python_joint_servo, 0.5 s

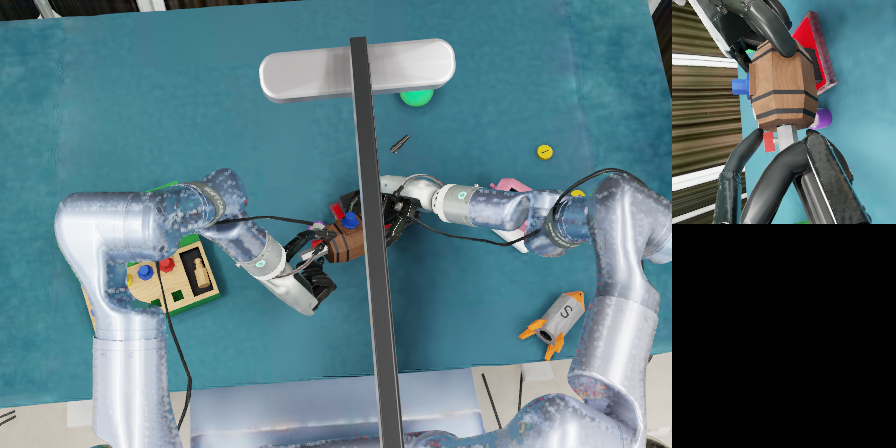R joints 67 -76 -3 -74 -108 28 95, 379 -53 107, -50 82 -27, 84 40 -36, 63, tips -13 87 128, -24 138 147, -25 78 85, -39 80 71, -56 81 63. L joints -107 -73 21 -83 158 37 57, 358 15 121, 81 -28 -52, -53 5 -85, 41, tips 33 90 125, 54 127 141, 40 78 77, 54 79 64, 69 81 54. Camera -60 29 1331, 35 -3 -94, -9 -100 0
right.servo_j([1.161, -1.329, -0.049, -1.292, -1.883, 0.496, 1.656])
right.gripper.move(0.063)
right.move_thumb(-0.013, 0.087, 0.128)
right.move_index(-0.024, 0.138, 0.147)
right.move_middle(-0.025, 0.078, 0.085)
right.move_ring(-0.039, 0.080, 0.071)
right.move_little(-0.056, 0.081, 0.063)
left.servo_j([-1.862, -1.270, 0.359, -1.444, 2.752, 0.642, 0.990])
left.gripper.move(0.041)
left.move_thumb(0.033, 0.090, 0.125)
left.move_index(0.054, 0.127, 0.141)
left.move_middle(0.040, 0.078, 0.077)
left.move_ring(0.054, 0.079, 0.064)
left.move_little(0.069, 0.081, 0.054)

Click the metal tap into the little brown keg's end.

right.servo_j([1.020, -1.316, 0.134, -1.326, -1.663, 0.386, 1.263])
right.gripper.move(0.016)
right.move_thumb(-0.013, 0.087, 0.129)
right.move_middle(-0.024, 0.078, 0.085)
left.servo_j([-1.904, -1.203, 0.343, -1.587, 2.735, 0.568, 0.990])
left.gripper.move(0.050)
left.move_thumb(0.033, 0.090, 0.124)
left.move_index(0.054, 0.127, 0.142)
